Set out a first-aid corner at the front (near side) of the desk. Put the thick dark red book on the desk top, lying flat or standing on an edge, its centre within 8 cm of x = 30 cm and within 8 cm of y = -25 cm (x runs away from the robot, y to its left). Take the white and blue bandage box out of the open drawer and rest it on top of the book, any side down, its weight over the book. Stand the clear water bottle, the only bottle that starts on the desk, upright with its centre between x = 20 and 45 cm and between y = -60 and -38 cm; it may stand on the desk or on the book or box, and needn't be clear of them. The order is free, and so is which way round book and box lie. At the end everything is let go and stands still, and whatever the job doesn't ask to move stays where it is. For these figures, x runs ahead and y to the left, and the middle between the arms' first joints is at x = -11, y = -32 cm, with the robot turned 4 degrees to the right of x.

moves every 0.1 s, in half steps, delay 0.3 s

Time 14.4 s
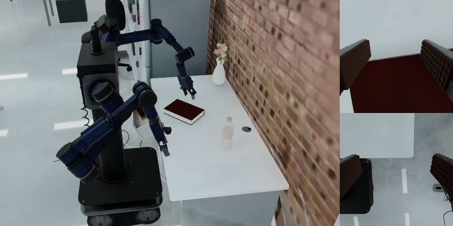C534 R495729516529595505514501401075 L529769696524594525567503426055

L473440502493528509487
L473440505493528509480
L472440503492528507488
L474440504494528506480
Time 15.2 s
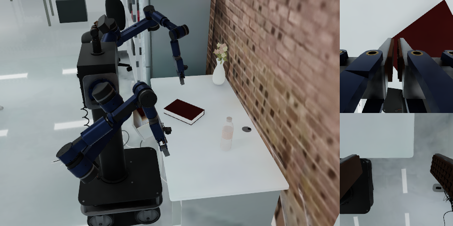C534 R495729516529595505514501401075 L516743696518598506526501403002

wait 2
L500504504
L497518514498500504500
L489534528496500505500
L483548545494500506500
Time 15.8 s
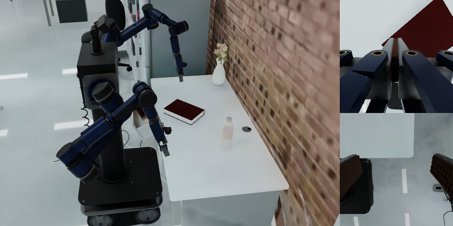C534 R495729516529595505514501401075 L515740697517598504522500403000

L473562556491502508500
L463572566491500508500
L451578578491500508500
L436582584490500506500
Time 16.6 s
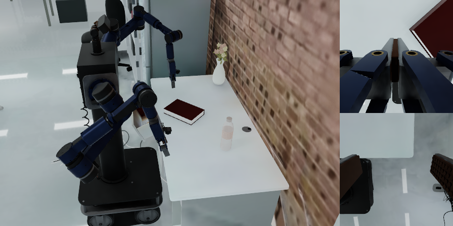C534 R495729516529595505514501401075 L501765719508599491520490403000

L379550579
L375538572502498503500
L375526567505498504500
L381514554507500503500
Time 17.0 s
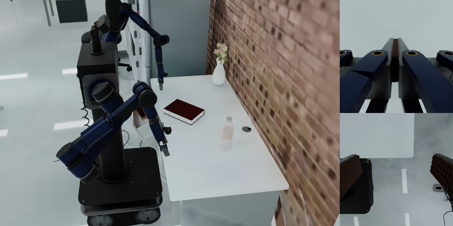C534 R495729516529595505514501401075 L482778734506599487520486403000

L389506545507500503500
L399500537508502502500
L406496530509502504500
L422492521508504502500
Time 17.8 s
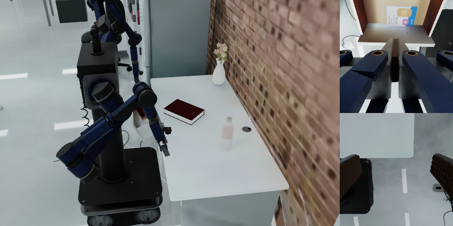C534 R495729516529595505514501401075 L435783753503600495516494401000

L490498503
hold
hold
hold
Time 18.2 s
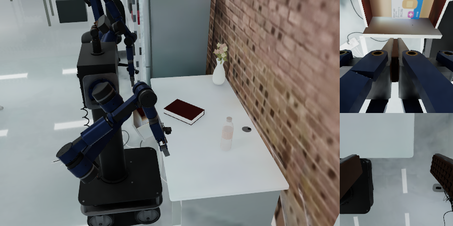C534 R495729516529595505514501401075 L429782755502600498515497401000

hold
L502504503503502501500
L507512519
L518524534503500498500
L519540547
L524554553503500498500
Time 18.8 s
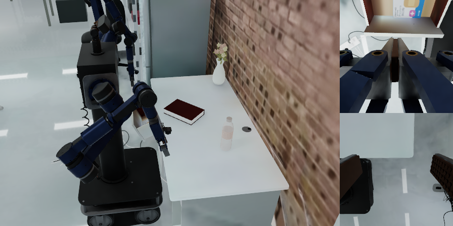C534 R495729516529595505514501401075 L429782756502600498514498401000

L530568562505500497500
L534584557502502496500
L535596547502500496500
L535608535500502496500
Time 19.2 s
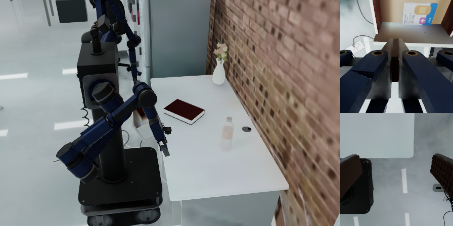C534 R495729516529595505514501401075 L434792766504600502515501401000

L532616518497504495500
L524622505497502495500
L521626488495502496500
L513622471493502497500
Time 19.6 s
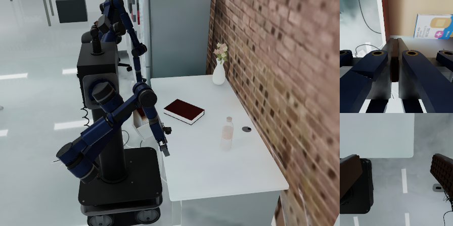C534 R495729516529595505514501401075 L441810776507600503515502401000

L506616459491502496500
L499604452492502498500
L493590453493500500500
L493572453492502498500
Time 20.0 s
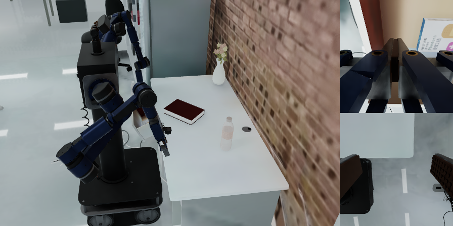C534 R495729516529595505514501401075 L446836776511599501514499401000

L493552465
L496530477497500499500
L498512489
hold
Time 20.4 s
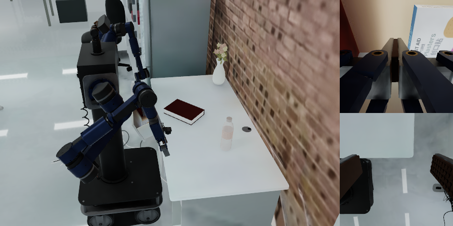C534 R495729516529595505514501401075 L446856766513599495513493401000

hold
hold
hold
L505508504
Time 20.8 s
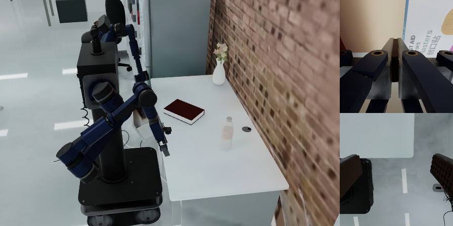C534 R495729516529595505514501401075 L445859763513599493513492401000

L510518508
L509522507
L509520499
L508512486
L505504476
L506502471
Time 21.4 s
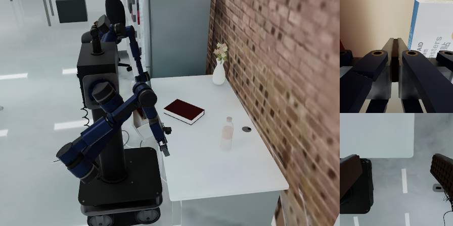C534 R495729516529595505514501401075 L447862765514599494513492401000

L506502471
L504502475
L503500477
L504500479
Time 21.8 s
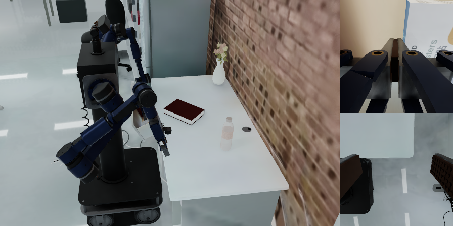C534 R495729516529595505514501401075 L448864763513599494514493401000

L503500482
L502500485
L502500485
L502500487
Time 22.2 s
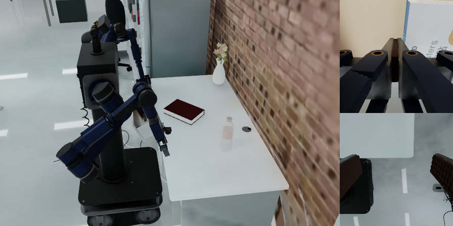C534 R495729516529595505514501401075 L449864757513599494514492401000

L502500487
L501500490
L503500489
L501500490
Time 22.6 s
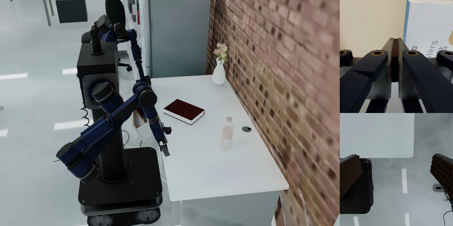C534 R495729516529595505514501401075 L449864754513599494514492401000

L501500490
L502500492
L501500495
L501500495
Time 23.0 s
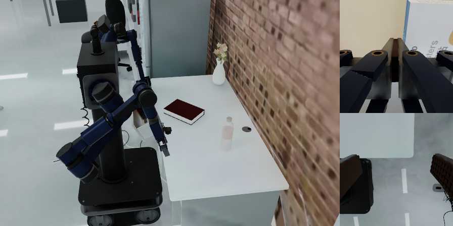C534 R495729516529595505514501401075 L449864753513599494514492401000

L501500495
L500500496
L500500496
L501498495
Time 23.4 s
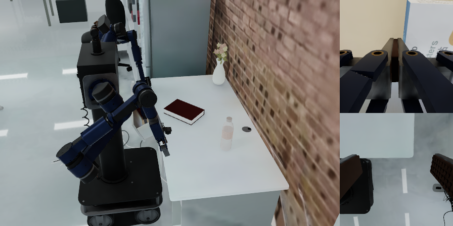C534 R495729516529595505514501401075 L450864751513599494514492401000

L501498495
L501500495
L501500495
L501500495
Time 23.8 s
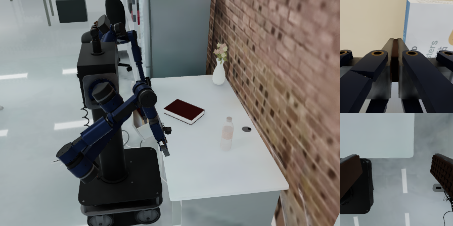C534 R495729516529595505514501401075 L450864750513599494514492401000

L501500495
L500500496
L500500496
hold
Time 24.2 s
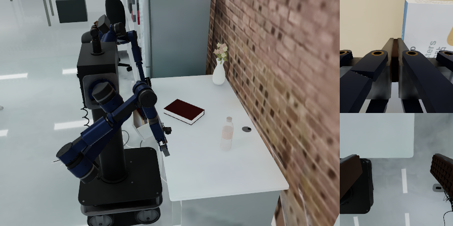C534 R495729516529595505514501401075 L450864749513599495514493401000

hold
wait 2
L492480498
L482462497501500502500
L480458493
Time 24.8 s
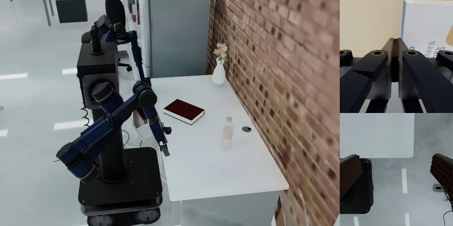C534 R495729516529595505514501401075 L450864749513599495514493401000

L483458491503500501500
L483460487
L483460482503500501500
L485462479
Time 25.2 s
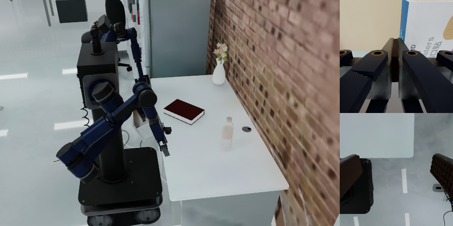C534 R495729516529595505514501401075 L447858748513599495514494401000

L486464473502500499500
L488468468
L490468464503500501500
L491470461
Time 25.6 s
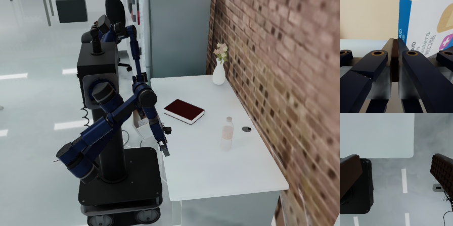C534 R495729516529595505514501401075 L443849744512599498515496401000

L493472457
L495480464502502499500
L498486469
L499486470
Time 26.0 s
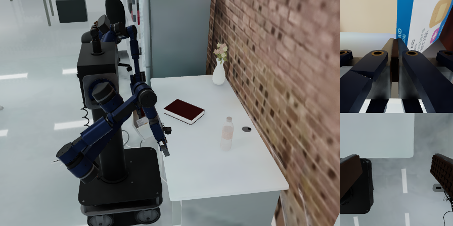C534 R495729516529595505514501401075 L441842738512599501516499401000

L499488475
L506484448497504499500
L503490466
L502494480
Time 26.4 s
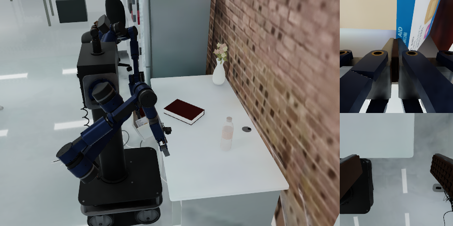C534 R495729516529595505514501401075 L439839733512599502516500401000

L501494483
L500496484
L499496487
L502498492
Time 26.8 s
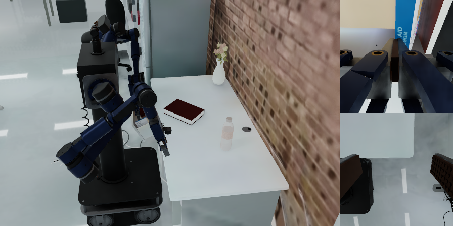C534 R495729516529595505514501401075 L439837726512599501515499401000

L502500492
L502500492
L501498490503500501500
L500498493
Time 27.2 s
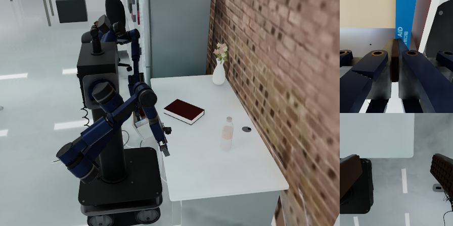C534 R495729516529595505514501401075 L440836723512599500514499401000

L502500492
L500500493
L500500493
L501500495
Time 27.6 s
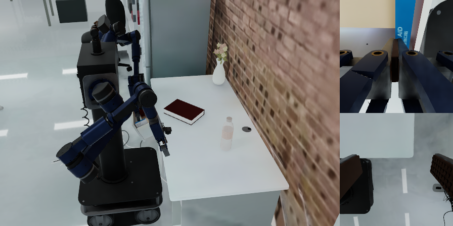C534 R495729516529595505514501401075 L440836721511599502514500401000

hold
L501500497
L501500495
L501500495
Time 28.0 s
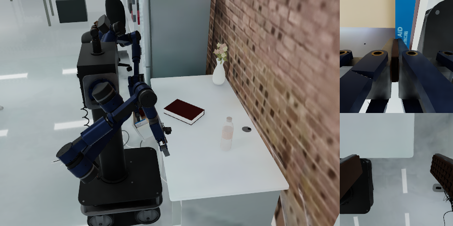C534 R495729516529595505514501401075 L440836720511599502514500401000

L501500497
L500500496
L500500496
L502500496
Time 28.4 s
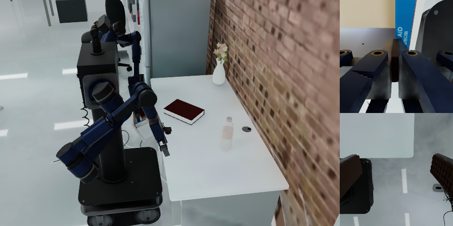C534 R495729516529595505514501401075 L440836719511599502514500401000

L502500496
hold
hold
hold
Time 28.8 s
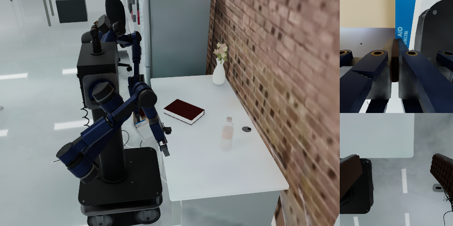C534 R495729516529595505514501401075 L440836718511599502514500401000

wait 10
L501496497500500500514
L501490495500500500508
L500492496500500500539
L501498497500500500532
L502500499500500500523
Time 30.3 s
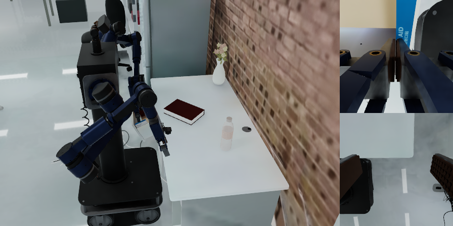C534 R495729516529595505514501401075 L440835718511599502515500401004

L500500500500500500506
hold
hold
hold
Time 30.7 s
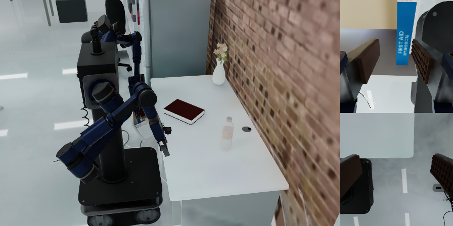C534 R495729516529595505514501401075 L441835718512599503515501401039

L503504498501500497500
L507506496
L507508496500500496500
L508508498
L505506497501500497500
L505504497502500496500
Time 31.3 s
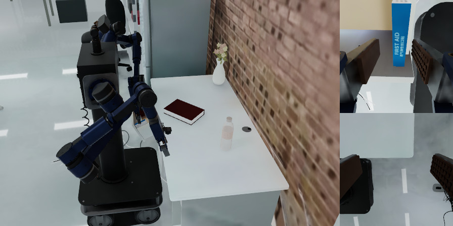C534 R495729516529595505514501401075 L441835717513599502515500401039

L502504496
L502506496
L502506499
L500506500
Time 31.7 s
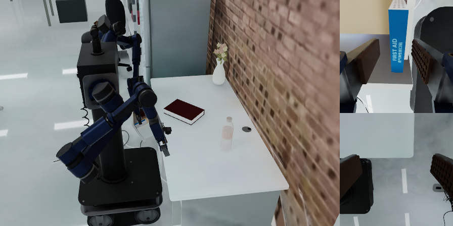C534 R495729516529595505514501401075 L443836716516599503515501401039

L500506500
L502504499
L502504499
L501504502
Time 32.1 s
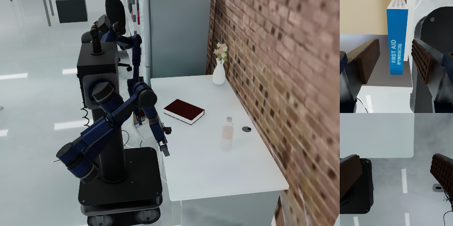C534 R495729516529595505514501401075 L443838716516599503515501401039

L501504502
L500504500
L500504500
L500506500
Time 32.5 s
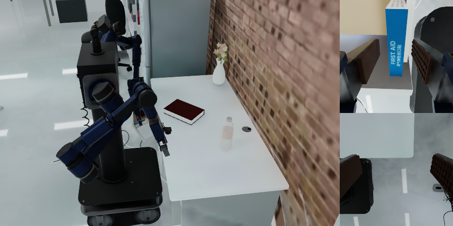C534 R495729516529595505514501401075 L444839716516599503515501401039

L500506500
L500504500
hold
L502500499499502498495
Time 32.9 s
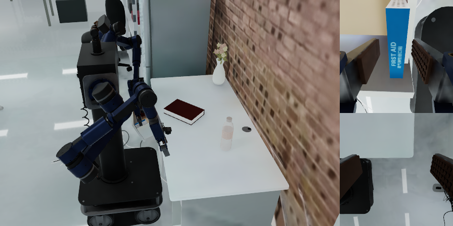C534 R495729516529595505514501401075 L444840716516599503515501401039

L500500500499502498495
L498500501500500500490
L500500500500500500490
L502500499500500500490
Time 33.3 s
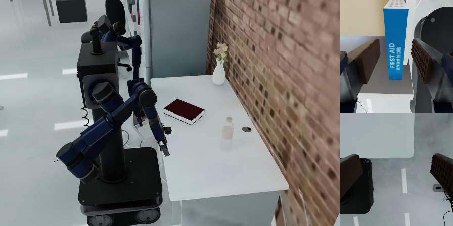C534 R495729516529595505514501401075 L444840716517599503514500401036

L500500500500500500490
L500500500500500500490
L500500500500500500490
L502500499500500500492
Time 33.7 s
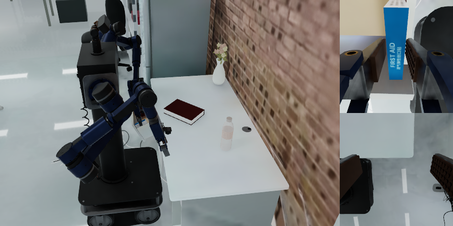C534 R495729516529595505514501401075 L444840716517599503514500401022

L500500500500500500493
L500500500500500500494
L500500500500500500495
L500500500500500500495
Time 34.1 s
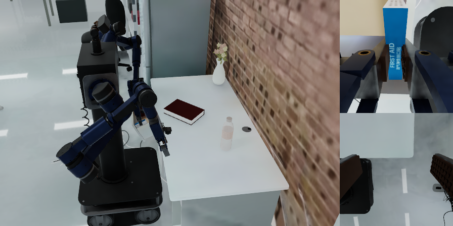C534 R495729516529595505514501401075 L444840716517599503514500401011

L500500500500500500505
hold
hold
hold
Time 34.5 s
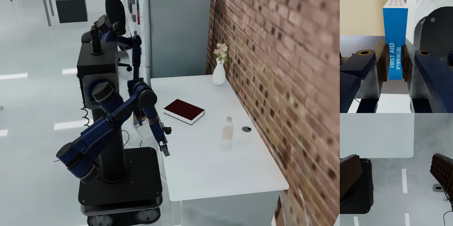C534 R495729516529595505514501401075 L444840716517599503514500401011

L499462505
L499424510499500503500
L501408509499500510500
L501400506498500515500
L505396501497500518500
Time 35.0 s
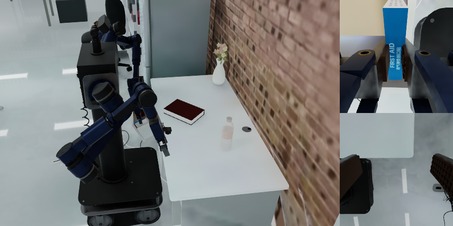C534 R495729516529595505514501401075 L444835717516599503514501401011

L506394499497500523500
L514396489498498520500
L521400481498498515500
L524402462497500511500
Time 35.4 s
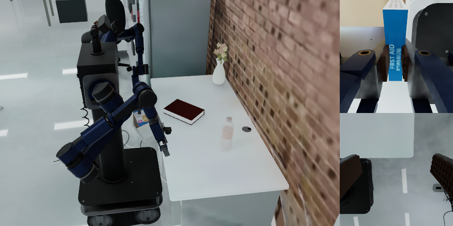C534 R495729516529595505514501401075 L442816718505600501514501401011

L531406454498500508500
L530408449498500508500
L531408447498500508500
L531408447498502508500
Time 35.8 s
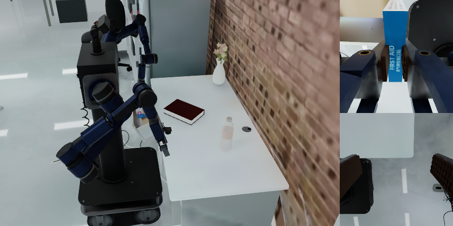C534 R495729516529595505514501401075 L445792711489599499515501401011

L532410448498502508500
L534412452498500508500
L541412455500500507500
L551416460
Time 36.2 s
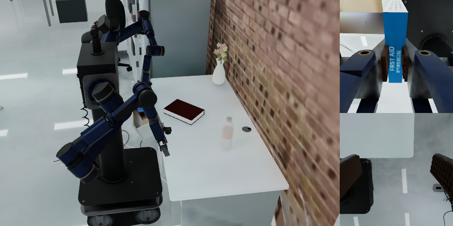C534 R495729516529595505514501401075 L451772700481598498514500401011

L559420463498500501500
L564420467498500504500
L566420470
L538456482
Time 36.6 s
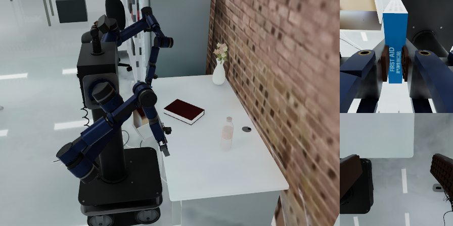C534 R495729516529595505514501401075 L460753691476597497514501401011

L510490494
hold
hold
hold
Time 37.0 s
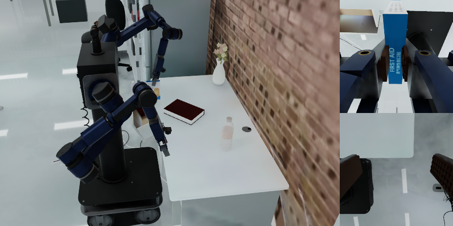C534 R495729516529595505514501401075 L471741686475597496515500401011

L507502496500498500500
L531502489500492500500
L559504479500484500500
L583506472500476500500
L595510469498472501500
L607514469498468501500
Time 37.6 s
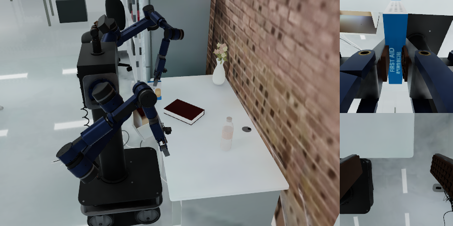C534 R495729516529595505514501401075 L473741685475597496517500401011

L609516472500466500500
L601520477502468499500
L593520484500470500500
L574520488500474500500
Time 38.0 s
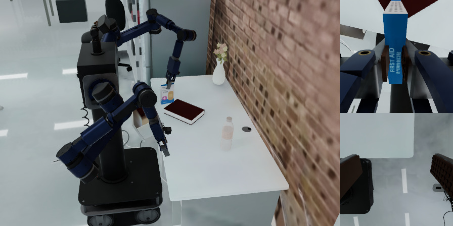C534 R495729516529595505514501401075 L497743678476597489540499408011

L556516492501480502500
L533510497501490502500
L511504498
hold
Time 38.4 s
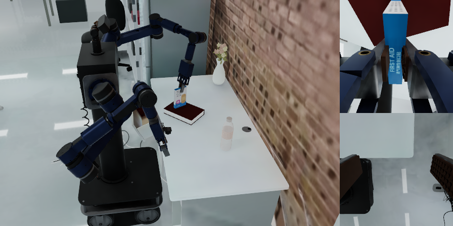C534 R495729516529595505514501401075 L515747675479597485559500419011

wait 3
L500502500
L500504500
L501504502
L500506500
L500506500
